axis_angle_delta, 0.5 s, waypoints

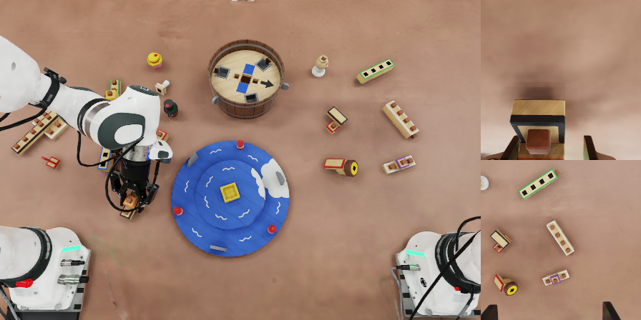R 495 -527 495, -15 3 -99, -3 -100 -3, 88. L 135 323 31, -67 24 -70, -34 -94 1, 55. Camera 0 1 849, 32 1 -95, 1 -100 0

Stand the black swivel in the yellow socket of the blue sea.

left position: 0.0 0.3 0.2; rotation: 0.39 -0.37 -0.85 0.7; gripper: 5.5
